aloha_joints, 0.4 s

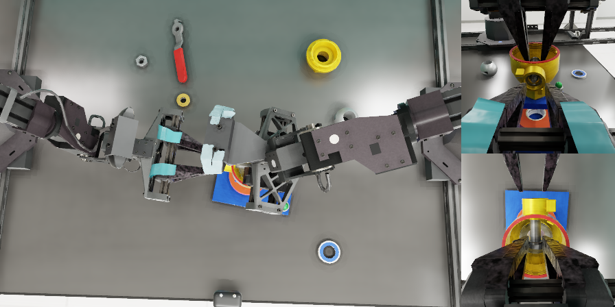R joints 15 9 12 -9 53 28, -94 -37 143, 3 31 -95, 99 -14 -1, 15. L joints -14 18 53 -8 -71 3, -88 31 136, -12 -99 -1, -99 12 0, 21. Camera -194 5 811, 18 -1 -98, 3 -100 1
[-0.248, 0.316, 0.932, -0.142, -1.242, 0.050, 0.33, 0.257, 0.155, 0.202, -0.150, 0.919, 0.480, 0.24]

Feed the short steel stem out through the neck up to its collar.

[-0.241, 0.321, 0.912, -0.142, -1.229, 0.056, 0.32, 0.251, 0.171, 0.188, -0.151, 0.908, 0.476, 0.00]
